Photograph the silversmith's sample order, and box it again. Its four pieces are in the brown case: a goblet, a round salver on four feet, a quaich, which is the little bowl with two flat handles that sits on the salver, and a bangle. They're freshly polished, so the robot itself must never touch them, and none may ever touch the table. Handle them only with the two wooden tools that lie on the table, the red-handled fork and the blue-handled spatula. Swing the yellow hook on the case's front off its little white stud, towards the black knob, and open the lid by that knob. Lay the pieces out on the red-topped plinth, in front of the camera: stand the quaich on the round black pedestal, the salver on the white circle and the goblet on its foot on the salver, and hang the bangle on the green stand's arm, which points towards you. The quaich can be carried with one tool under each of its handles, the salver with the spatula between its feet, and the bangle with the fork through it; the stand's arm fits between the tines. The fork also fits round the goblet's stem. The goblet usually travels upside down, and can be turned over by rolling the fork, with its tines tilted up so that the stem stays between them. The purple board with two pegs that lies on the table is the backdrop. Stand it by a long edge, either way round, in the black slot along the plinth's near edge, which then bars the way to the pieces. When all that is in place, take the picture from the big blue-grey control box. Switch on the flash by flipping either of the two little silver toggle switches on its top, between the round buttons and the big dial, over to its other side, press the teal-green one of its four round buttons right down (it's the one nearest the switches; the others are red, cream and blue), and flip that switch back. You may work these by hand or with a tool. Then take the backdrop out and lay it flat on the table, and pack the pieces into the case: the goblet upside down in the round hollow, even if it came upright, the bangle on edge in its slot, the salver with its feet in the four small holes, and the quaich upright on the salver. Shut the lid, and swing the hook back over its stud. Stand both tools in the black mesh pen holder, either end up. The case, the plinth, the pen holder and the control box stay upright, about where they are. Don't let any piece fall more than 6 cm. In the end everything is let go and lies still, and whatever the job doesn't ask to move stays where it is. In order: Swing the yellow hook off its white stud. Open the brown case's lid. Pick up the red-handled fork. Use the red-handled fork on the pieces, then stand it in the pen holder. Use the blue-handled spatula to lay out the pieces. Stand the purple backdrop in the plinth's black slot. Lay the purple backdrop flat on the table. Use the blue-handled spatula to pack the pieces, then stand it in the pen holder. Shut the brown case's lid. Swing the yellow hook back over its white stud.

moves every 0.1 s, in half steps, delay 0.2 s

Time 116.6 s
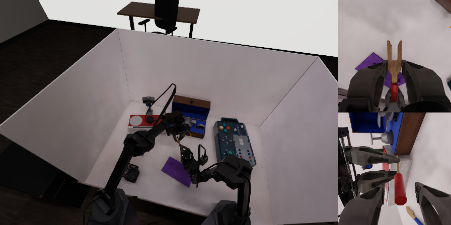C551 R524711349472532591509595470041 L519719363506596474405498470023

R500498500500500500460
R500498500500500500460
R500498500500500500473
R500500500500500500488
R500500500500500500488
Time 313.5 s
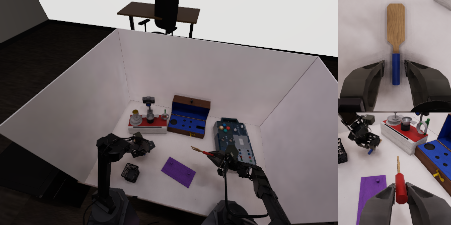C551 R553677324429544555561499579014 L456743358479593531416499445034

L503506497
hold
hold
hold
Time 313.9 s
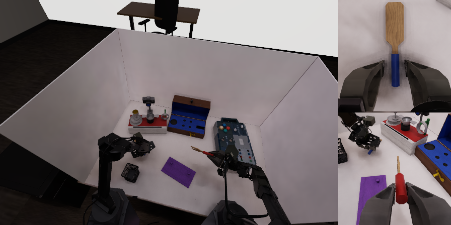C551 R553677324429544555561499579014 L456744358479593531416499446034

hold
L503500500500500500466
L501500499500500500466
L501498501500500500480
L501498501500500500488
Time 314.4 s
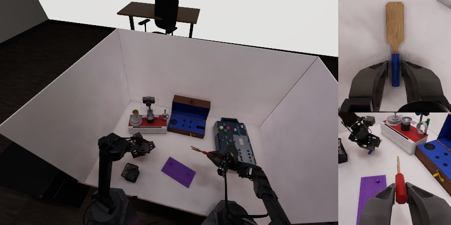C551 R553677324429544555561499579014 L456744358479593531416499445013

L500500500500500500488
L500500500500500500488
R480508509506494503490 L496472496
R458516518510490507490 L493440493500500503490
R444524521511486511490 L490416496
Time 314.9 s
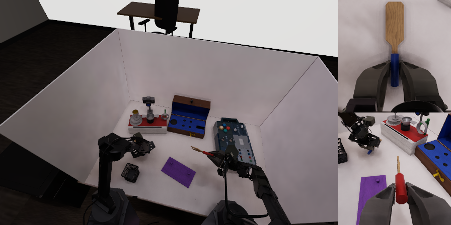C551 R552677325429543555560498580014 L456743357478593530416498446013

R455518515507488510490 L493432496501498501490
R456514522511492505490 L496430501
R451510530520492503490 L497422506
R440508533524490501490 L497410511
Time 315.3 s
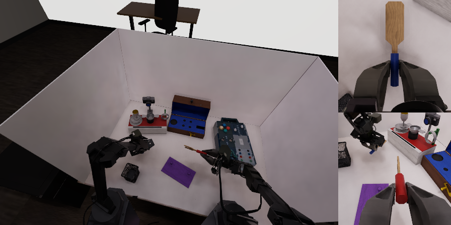C551 R544681328423537552554495584014 L454733356477593530416496446013

R457502528517494503490 L500432514506496497490
R458504529518496501490 L492430514503500497490
R451506530523496497490 L480424512497508500490
R440508531525494494490 L472412512497510500490
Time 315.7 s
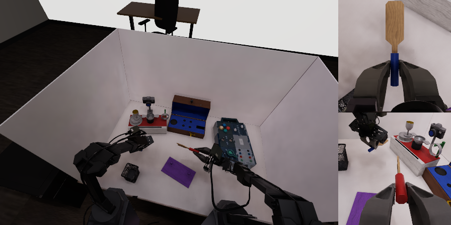C551 R535683333420530552549484586014 L454721355476593528415494447013

R435510532528494491490 L462412511494514497490
R435510535531496491490 L456416508491520497490
R444506529527498493490 L456432508491518497490
R444506529527500490490 L455432509493522496490
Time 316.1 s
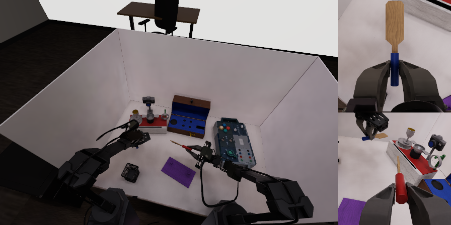C551 R525686337419527553544469584013 L449710355478594525410490457013

R440506533529502487490 L452430509493528493490
R451502525524500490490 L461442512496520493490
R448504525524502490490 L458440512500520492490
R444504532528504485490 L455432512500530492490
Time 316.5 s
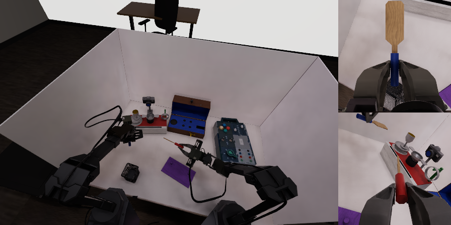C551 R515689341421524556540451578013 L441700354483597519404489474013

R451500522522502488490 L462442513501520493490
R448500525524504487490 L456440513506520491490
R444504532528506483490 L455434512507532490490
R430506532532506478490 L448430522511536489490
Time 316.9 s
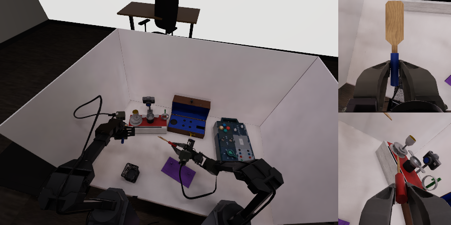C551 R506693346425524561535435568013 L435692354492598517400493493013

R424504532532506478490 L448432531514536488490
R426504534532510478490 L469450529513522493490
R427504538532512478490 L483470520510506496490
R426504537531512477490 L496480516508500500490
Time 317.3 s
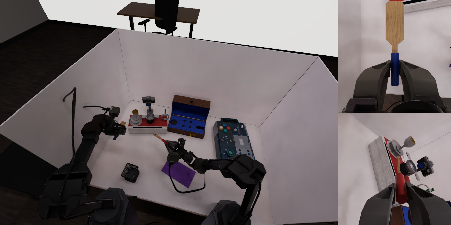C551 R493697352431523568523418552013 L427683356502598521401499515013

R424500538529514478490 L497482514507500501490
R448492525520510488490 L495484514507500501490
R448492525517510488490 L496484516507498501490
R440492533521512484490 L497486511
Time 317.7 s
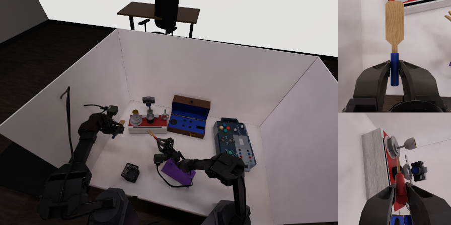C551 R481702356439522576512407536013 L427683356503598521401500516013

R448488525517510488490 L500492506
R441486524515510490490 L499494504
R433488532517514486490
R441486529515514490490
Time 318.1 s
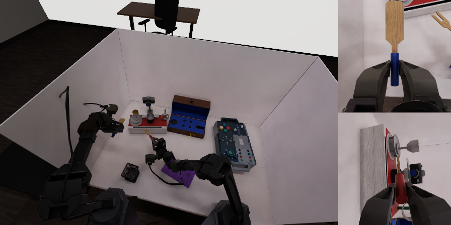C551 R474705361446522581503404527013 L426681358503597524401499516013

R440488533514514491490
R441490543514516491490
R453488543513516496490
R462490536511510503490
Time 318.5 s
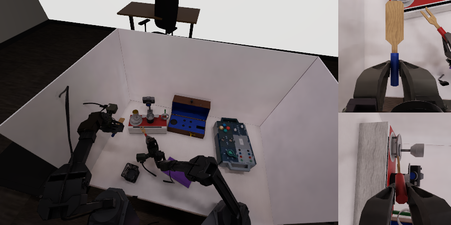C551 R465710366456521587492402520013 L426681358502597524401499515013

R474490533511504508490
R479484530511502508490
R485480530511502508490
R490470524510502507490
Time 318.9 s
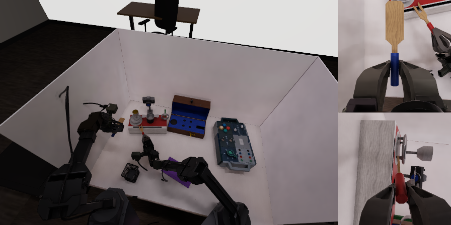C551 R459716372462519590490402516013 L426681358502597524401499515013

R489460523511500508490
R490454524511500508490
R488448524511500511490
R489444526513500513490
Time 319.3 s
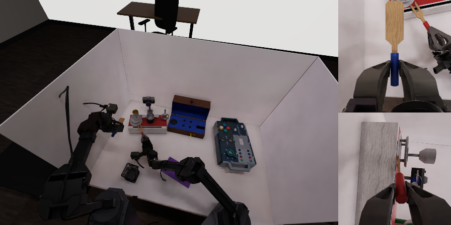C551 R458717373462516591491401514013 L426681358502597524401499515013

R488444524513498513490
R489446523511500511490
R493448518510500510490
R495450514507500510490
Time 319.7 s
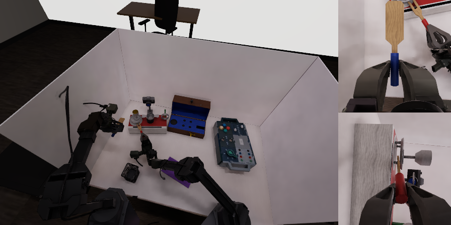C551 R457716375461512591493401510013 L426681358502597524401499515013

R496450516507500510490
R497450514507500510490
R496452513506500508490
R497456511506500508490
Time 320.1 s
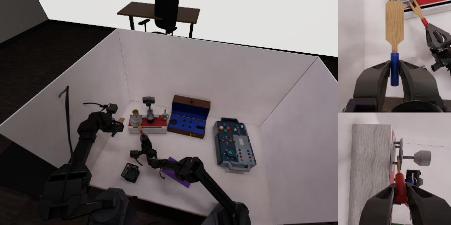C551 R456715376460511591494401509013 L426681358502597524401499515013

R496460510506500506490
R497466506
R497478503
R497490500
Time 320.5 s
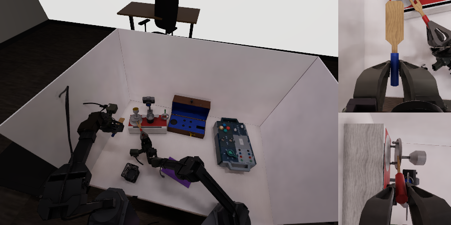C551 R456712377460509591496400508013 L426681358502597524401499515013

hold
hold
hold
hold
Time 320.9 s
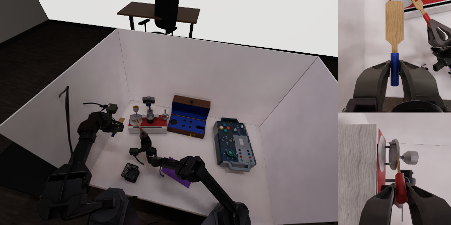C551 R456710378460507591497400507013 L426681358502597524401499515013

hold
R501504499
R503508497
R501508496
R503510497499500499490
R501514496
R503518494
R504518496497500497490
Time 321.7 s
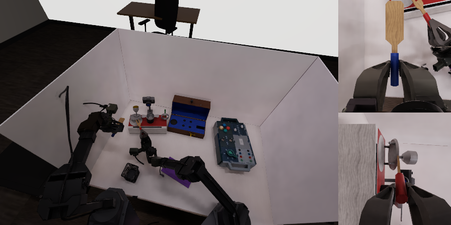C551 R456710378460507592497400506013 L426681358502597524401499515013

R507522496
R504522493
R504522493
R503520494
R504520496
R503520494
R507520498
R504518496
R503516497
R503514497
R501510499
R501506501
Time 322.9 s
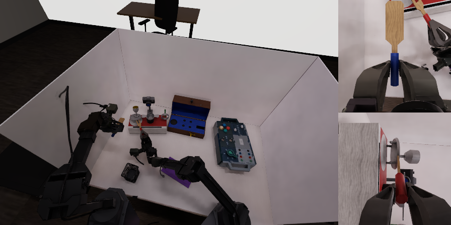C551 R456711377461508592496400507013 L426681358502597524401499515013

hold
hold
hold
hold
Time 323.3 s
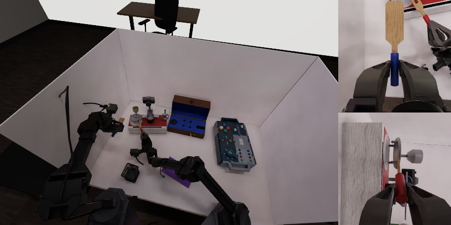C551 R457713377461509592495400507013 L426681358502597524401499515013

R500502500
R500502500499500499490
R500506500
R501508499
R501508499
R501510499
R501510499
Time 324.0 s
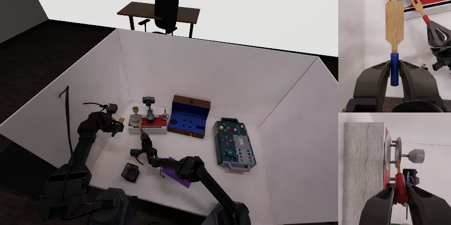C551 R457713377461509591495400508013 L426681358502597524401499515013

R501508499499500499490
R501508499
R501508499
R500510497499500496490
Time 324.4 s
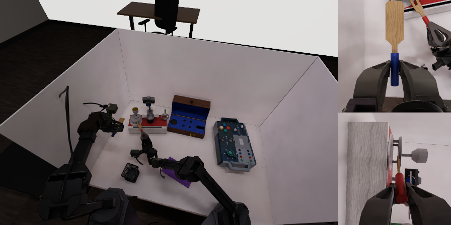C551 R457715377461510591495400508013 L426681358502597524401499515013

R500510497
R501506499
R500506497
hold
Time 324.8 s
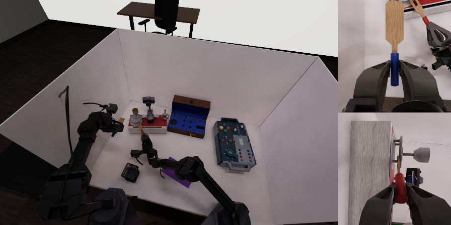C551 R457716377461511592494401509013 L426681358502597524401499515013

hold
hold
hold
hold
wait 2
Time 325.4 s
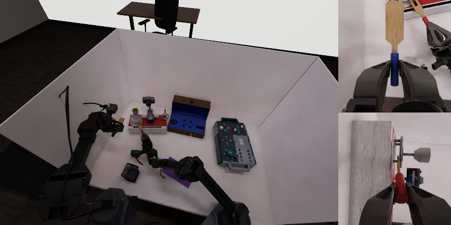C551 R457716377461511592494401509013 L426681358502597524401499515013

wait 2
R499490501501500501490
R496482501
R498478490504500504490
R504478482504502507490
R504478473504502507490
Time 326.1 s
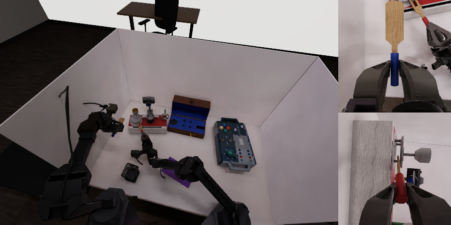C551 R458717377461511592493401509013 L426681358502597524401499515013

R501478470504500507490
R498460479504500507490
R497444489504500507490
R494434497504500507490
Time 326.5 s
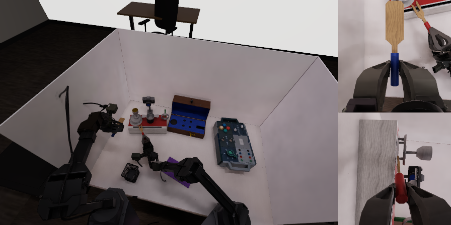C551 R459718372462510592493401508013 L426681358502597524401499515013

R493430502504500507490
R486450517
R482468530
R486476531
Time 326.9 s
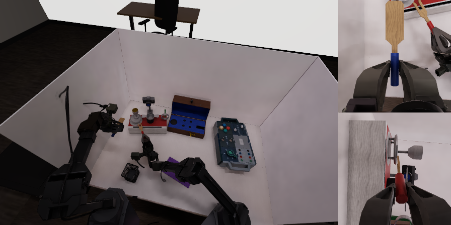C551 R459712372462509592494400507013 L426681358502597524401499515013

R491486533
R495494534
R493492533
R493492527
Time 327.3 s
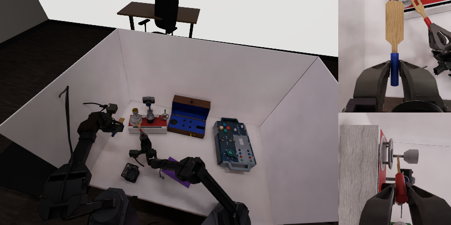C551 R456710376461508592495400507013 L426681358502597524401499515013

R496492524
R496494524
R496492527
R498492528
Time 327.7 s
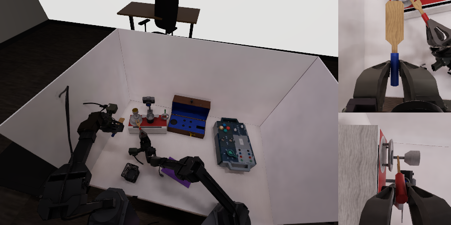C551 R455711378461508592495400507013 L426681358502597524401499515013

R499492521
R499490516
R500488511
R502486510
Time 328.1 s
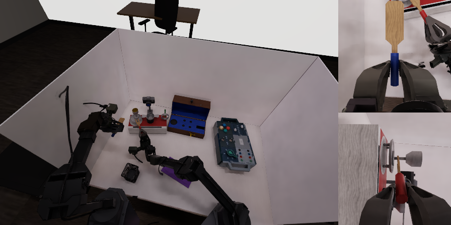C551 R454712381461508592495400507013 L426681358502597524401499515013

R502490510
R502488510
R503490508
R500492506
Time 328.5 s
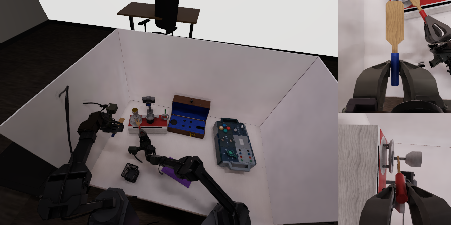C551 R454711381461508592495400507013 L426681358502597524401499515013

R500496503
hold
hold
hold
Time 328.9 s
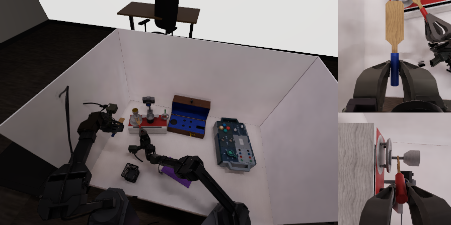C551 R454710382461507592496400506013 L426681358502597524401499515013

R500500506
R497502511
R499504510
R500506511
R497504511503500500490
R496504513
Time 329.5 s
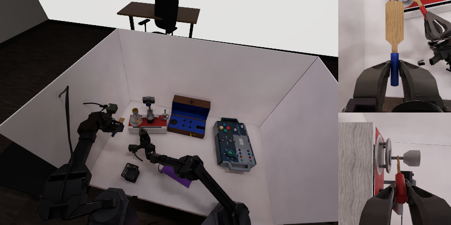C551 R454710383461507592497400506013 L426681358502597524401499515013

R495502511
R497502509
R499500504
hold
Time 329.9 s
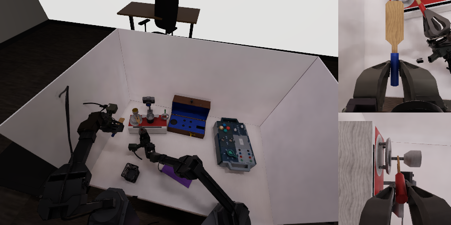C551 R453711386462506592497400505013 L426681358502597524401499515013

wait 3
R494504509
R490506519
R492504526
R492500526
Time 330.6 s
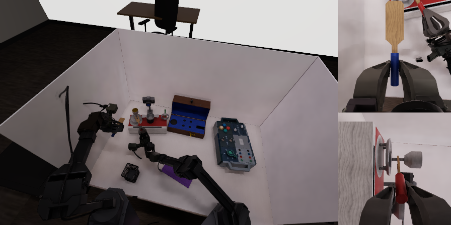C551 R452711387461506592496400505013 L426681358502597524401499515013

R496500518
R493500513
R492500511
R492498514
